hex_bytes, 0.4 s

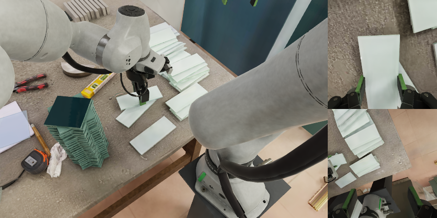R 227 388 684, -14 99 -7, 97 15 17, 91. L -86 676 557, -2 100 0, 40 1 -92, 60. Camera 710, 0 80 59, 100 -1 0

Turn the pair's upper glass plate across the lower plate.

8008008008008008000007C486480F80A80ABB3C87
